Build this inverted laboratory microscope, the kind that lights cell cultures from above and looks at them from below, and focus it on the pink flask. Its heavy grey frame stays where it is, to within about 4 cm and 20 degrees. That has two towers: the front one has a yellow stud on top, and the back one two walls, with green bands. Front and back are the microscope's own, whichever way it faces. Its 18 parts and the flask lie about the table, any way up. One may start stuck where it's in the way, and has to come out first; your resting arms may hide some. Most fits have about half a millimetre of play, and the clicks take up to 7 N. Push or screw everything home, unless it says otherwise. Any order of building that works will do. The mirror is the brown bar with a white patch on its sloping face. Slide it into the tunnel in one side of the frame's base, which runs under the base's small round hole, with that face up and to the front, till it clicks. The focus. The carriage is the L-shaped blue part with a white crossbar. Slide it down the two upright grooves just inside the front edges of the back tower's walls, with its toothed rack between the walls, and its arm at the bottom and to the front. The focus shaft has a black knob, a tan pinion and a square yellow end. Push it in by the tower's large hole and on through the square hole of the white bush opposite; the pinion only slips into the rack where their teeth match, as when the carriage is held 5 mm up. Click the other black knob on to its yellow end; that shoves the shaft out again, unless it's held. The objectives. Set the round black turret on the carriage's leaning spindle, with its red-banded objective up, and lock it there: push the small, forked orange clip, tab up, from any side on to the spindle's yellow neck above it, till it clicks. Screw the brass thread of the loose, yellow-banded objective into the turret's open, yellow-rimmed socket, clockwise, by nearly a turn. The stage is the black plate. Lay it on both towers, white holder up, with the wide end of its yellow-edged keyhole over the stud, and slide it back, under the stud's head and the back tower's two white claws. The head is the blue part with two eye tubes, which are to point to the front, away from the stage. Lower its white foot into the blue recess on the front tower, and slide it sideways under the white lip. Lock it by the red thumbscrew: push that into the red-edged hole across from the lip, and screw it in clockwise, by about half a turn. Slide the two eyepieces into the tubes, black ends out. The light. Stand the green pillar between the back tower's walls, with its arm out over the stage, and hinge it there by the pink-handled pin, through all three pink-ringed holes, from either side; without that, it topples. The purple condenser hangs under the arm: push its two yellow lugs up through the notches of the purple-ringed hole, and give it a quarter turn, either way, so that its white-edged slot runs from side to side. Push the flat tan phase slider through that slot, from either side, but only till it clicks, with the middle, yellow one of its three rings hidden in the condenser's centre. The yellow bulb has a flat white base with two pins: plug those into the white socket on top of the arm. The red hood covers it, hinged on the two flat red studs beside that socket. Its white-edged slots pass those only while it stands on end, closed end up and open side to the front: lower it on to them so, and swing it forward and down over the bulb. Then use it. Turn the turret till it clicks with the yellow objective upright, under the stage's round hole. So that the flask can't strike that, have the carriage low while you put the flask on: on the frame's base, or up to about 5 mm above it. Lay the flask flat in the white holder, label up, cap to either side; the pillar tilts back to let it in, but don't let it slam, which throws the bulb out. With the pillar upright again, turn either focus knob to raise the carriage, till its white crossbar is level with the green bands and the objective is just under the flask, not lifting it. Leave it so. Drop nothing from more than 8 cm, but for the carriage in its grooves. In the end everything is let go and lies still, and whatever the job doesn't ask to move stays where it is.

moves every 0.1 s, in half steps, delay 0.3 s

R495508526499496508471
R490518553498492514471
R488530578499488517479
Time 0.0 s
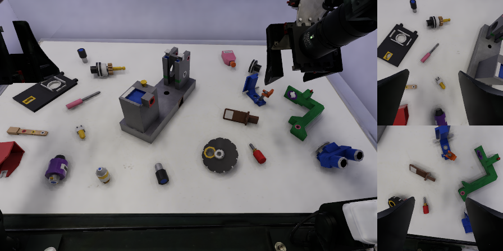C549 R560578352489580560599501517091 L423572349513541590599488491090

R488528597508482517500
R485510607519478517500
R486506609530472511500
R488510608535468504500
R491516601538466499500
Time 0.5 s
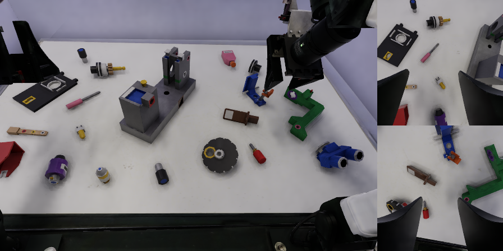C549 R560590359482584550598510519063 L423572349513541590599488491090

R493526593535466495500
R494532580531470494500
R495536567527472492500
R496520550524478495500
R494512545521482496500
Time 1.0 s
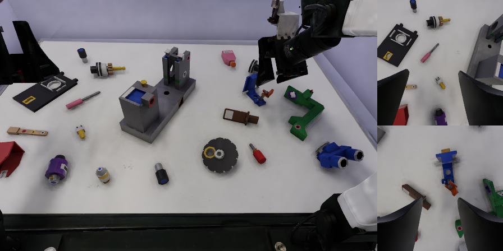C549 R559596372474578556594507533063 L423572349513541590599488491090

R493508543520486498500
R493510541518488499500
R492514534513490499500
R491512531511490500500
R490508528511492500500
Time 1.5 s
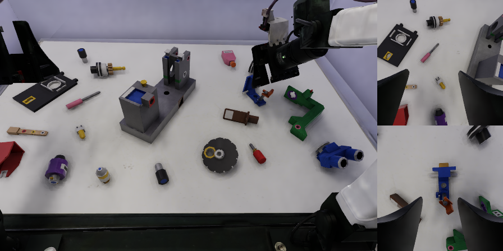C549 R559603379471575560591501543063 L423572349513541590599487491090

R488508528511492500500
R490502524510492502500
R490500522510494502500
R490500522510494502500
R489500519508494501500
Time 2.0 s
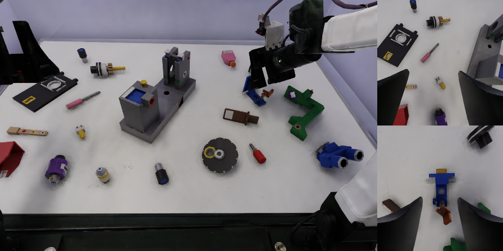C549 R559606381471574561590499544063 L423572349513541590599487491090

R490500518508494501500
R492498514506494501500
R492494514508494501500
R492494514508494501500
R492494514508494501500
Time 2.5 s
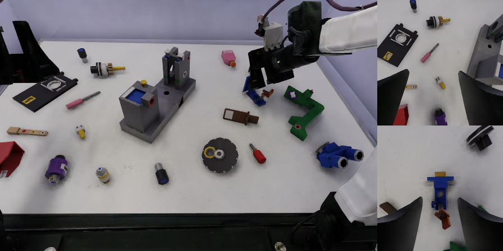C549 R559607382471574561590499544063 L423572349513541590599487491090

R493496512506496502500
R492498508
R495498502
R497496501
R497496501
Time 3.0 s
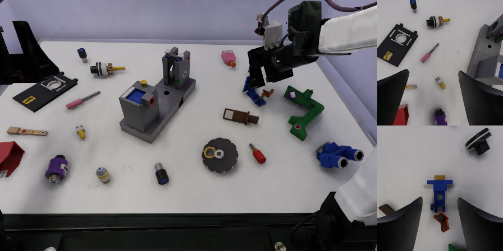C549 R558606384470572562589498545063 L423572349513541590599487491090

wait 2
R498502506
R496504509500498500500
R496508514
R495510517
R495504522504498502500
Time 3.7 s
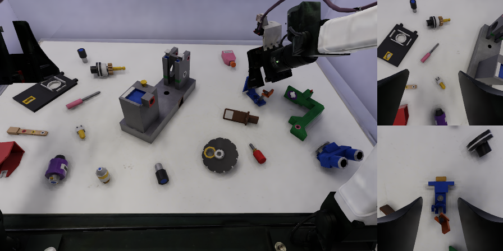C549 R558607384469572562589499546063 L423572349513541590599487491090

R493498525
R492494529506498502500
R493494532506498502500
R493494532506498502500
R491494531506498502500
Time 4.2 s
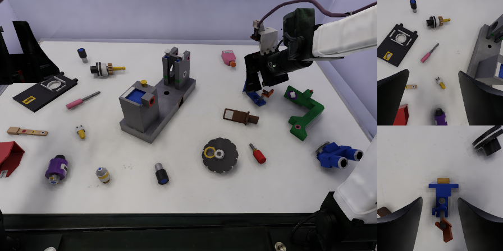C549 R557611385468573560588500547063 L423572349513541590599487491090

R492494529506500502500
R492494529506500501500
R492494529508500501500
R495492526506500501500
R495492526506502501500
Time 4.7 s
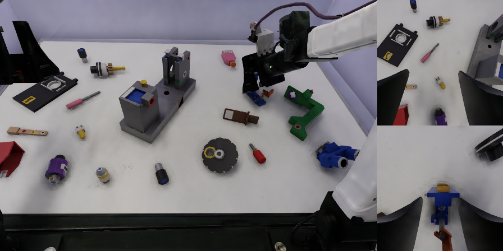C549 R555614387466573559588501548063 L423572349513541590599487491090

R495492526506502502500
R496490524506502502500
R498490521
R499490517
R498490514
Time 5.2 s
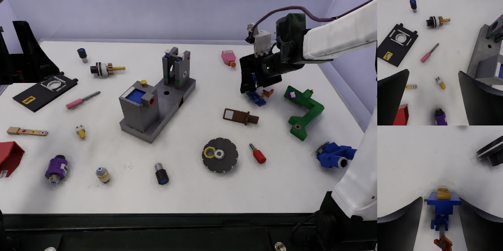C549 R555615389466572560587500549063 L423572349513541590599487491090

R499490513
R499490508
R499494502
hold
hold
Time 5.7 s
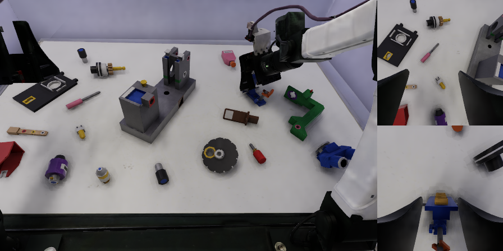C549 R554614391466571561587500549063 L423572349513542590599487491090

hold
R501500498500500500460
R501500498500500500460
R501500498500500500460
R501500498500500500460
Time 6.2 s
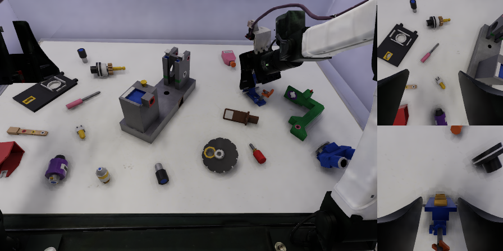C549 R554614392466571562588500548057 L423572349513542590599487491090

R501500498500500500460
R501500498500500500460
hold
hold
hold
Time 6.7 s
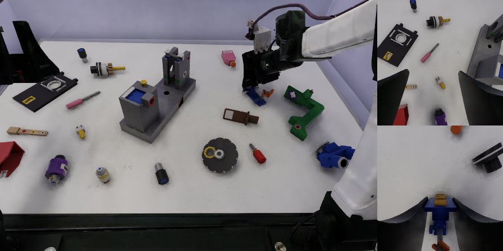C549 R554614392466571562588500548042 L423572349513542590599487491090

hold
R501488498
R501476498
R491452496496504498490
R480430496494510498490
R456414492492524494490
R438400493493538491490
R431404488496550489490
R436414481498558490490
R474442484499550491490
R486454481501554492490
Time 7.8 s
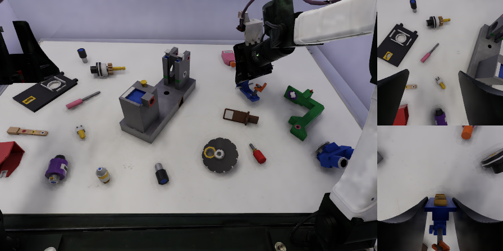C549 R545607390471576559591502542042 L423572349513542590599487491090

R487458479506558492490
R480466476511566494490
R468472473517566496490
R469486471522562499490
R484500471522562499490
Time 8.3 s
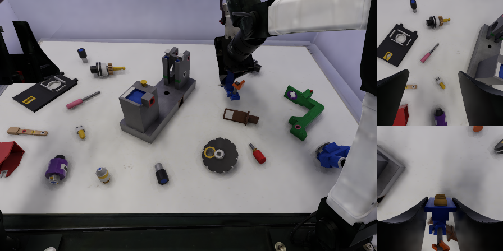C549 R533603384490580560598499519042 L423572349513542590599487491090

R498514473520556498490
R500518480520548498490
R502512494519534497490
R505510504517526496490
R509514510513518495490
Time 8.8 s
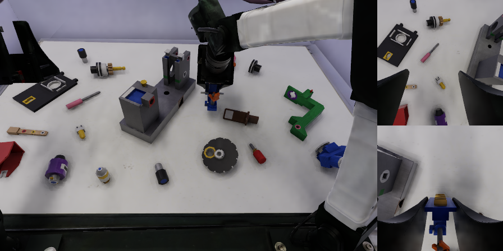C549 R522605376506576564600498492042 L423572349513542590599487491090

R510522511511514494490
R511532509508512492490
R511534505506510492490
R513526506507510490490
R515522506507508490490
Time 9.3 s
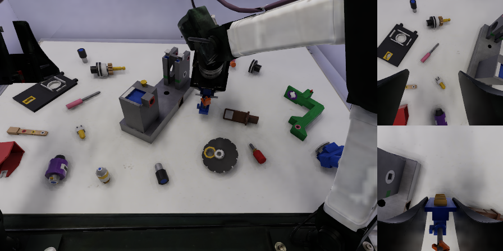C549 R519607375510573567599502483042 L423572349513542590599487491090

R515520506507508490490
R517522505507508490490
R518524503507508490490
R518524503507508490490
R518518503506508492490
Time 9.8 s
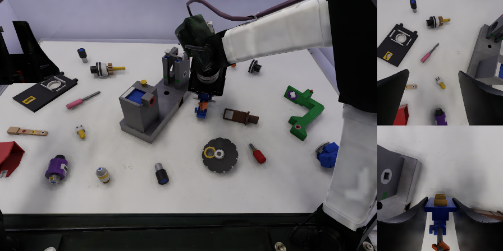C549 R518610375510573567598502483042 L423572349513542590599487491090

R519512506506508492490
R519508506506508492490
R519508506506508492490
R520508504506508492490
R520508504505508489490
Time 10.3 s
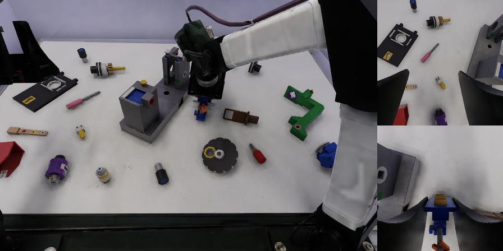C549 R518613375511573568598502483042 L423572349513542590599487491090

R518508503504508491490
R514504504503506493490
R508500501
R504498502
hold
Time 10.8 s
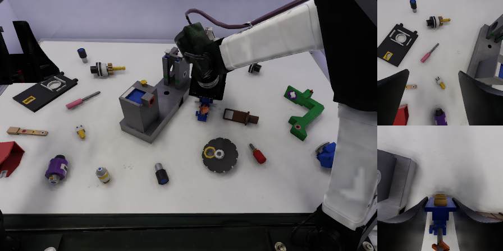C549 R520614376515571568598499480042 L423572349513542590599487491090

hold
hold
hold
R498500499500498500521
R498500499500498500521
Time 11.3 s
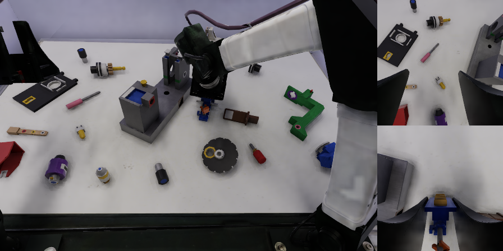C549 R521614376517571569598498479042 L423572349513542590599487491090

R498500499500498500520
hold
R502502496
R502502496
R502502496
R502502496
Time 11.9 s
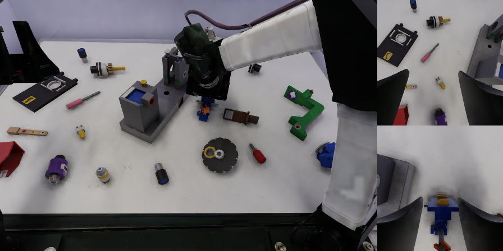C549 R520613376516570569598499479061 L423572349513542590599487491090

hold
R498492488 L521490518494500498460
R496480479 L541478535487500494460
R496474474 L561468550483498493462
R497466471 L571452559485496494489
R500458474 L564456554487490494493
R507452475 L565458546489490495500
R511450470500506500500 L565464546489488495500
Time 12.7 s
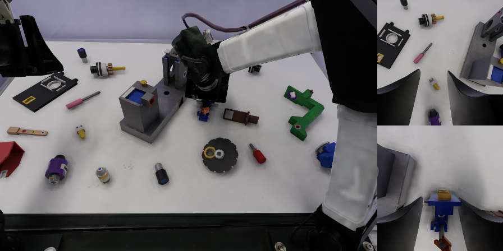C549 R519614374515571569598497481061 L431572354517548586598485489045

R513450469 L567472542488488497500
R519448467496504498500 L571478537489488500500
R525444467 L575478534491490501500
R529442467496502500500 L574480530493490501500
R538436462 L576484526493490501500
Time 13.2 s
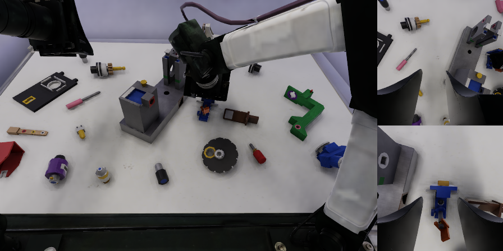C549 R519607369515571569598497482061 L448568364518557580598483491041

R547436453494500499500 L577488524494490504500
R553440447492500499500 L578490521494492504500
R559448438491498501500 L578494516496492505500
R567456435491498501500 L578498512496492505500
R572464433490498498500 L577500509498492506500
